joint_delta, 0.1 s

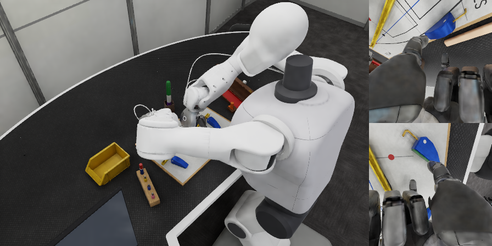R joints 100 -7 -37 76 -91 29 13, 366 6 55, -26 -41 -87, -51 -71 49, 43, tips -56 -70 198, -52 -123 198, -28 -79 95, -8 -80 88, 11 -87 81. L joints 101 -38 -40 88 -70 -11 -35, 519 141 82, 3 -14 -99, 98 20 0, 43, tips -52 74 192, -51 127 193, -26 85 90, -5 87 85, 13 92 75. Camera -201 729 1111, 47 -50 -73, -73 -68 0

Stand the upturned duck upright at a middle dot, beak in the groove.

R529407507648461409386503t500500500i500500500 L500500500500500500500503t500500500i500500500
